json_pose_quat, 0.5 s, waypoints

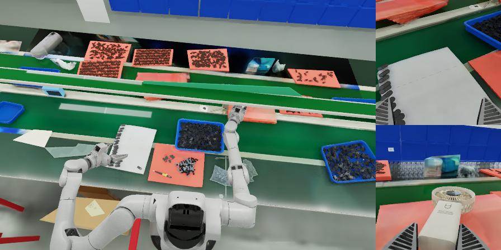R 829 -347 68, 86 -35 -37, -34 -94 7, 56. L 368 436 151, 63 -36 -69, -49 -87 0, 119. Camera -132 5 1424, 49 2 -87, 8 -100 3
{"right": {"position": [0.829, -0.347, 0.068], "rotation": [0.129, 0.818, -0.124, 0.546], "gripper": 0.056}, "left": {"position": [0.368, 0.436, 0.151], "rotation": [0.101, 0.889, -0.234, 0.380], "gripper": 0.119}}

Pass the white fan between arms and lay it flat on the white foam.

{"right": {"position": [0.825, -0.349, 0.072], "rotation": [0.131, 0.818, -0.131, 0.545], "gripper": 0.016}, "left": {"position": [0.368, 0.437, 0.151], "rotation": [0.100, 0.890, -0.229, 0.382]}}
